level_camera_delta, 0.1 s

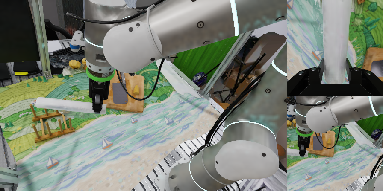R -66 562 444, 0 100 -2, -8 2 100, 43. Camera 730, 17 70 70, 97 -23 0

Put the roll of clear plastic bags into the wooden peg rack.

R431502520501476501461
